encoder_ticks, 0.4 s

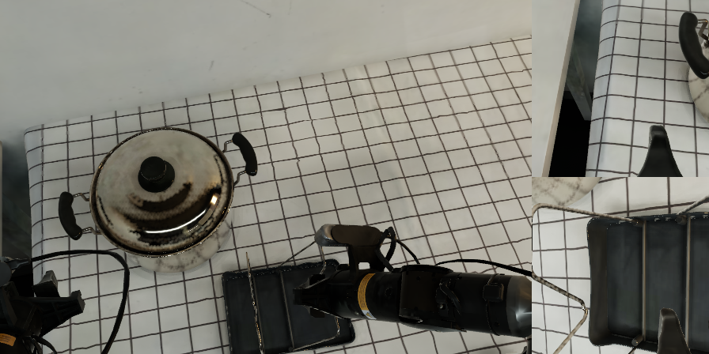R joints 60 79 -37 -14 22 79, 176 -41 118, 33 41 -85, -6 -89 -45, 35. L joints 7 43 -35 -5 38 5, 238 314 225, 72 4 -69, 7 -100 1, 41. Camera 17 67 835, 44 -10 -89, -22 -98 0
2736,2945,1626,1887,2295,2946,35,2133,2537,1655,1991,2485,2101,41

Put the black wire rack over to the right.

2727,2954,1626,1895,2293,2938,28,2133,2537,1655,1991,2485,2101,42
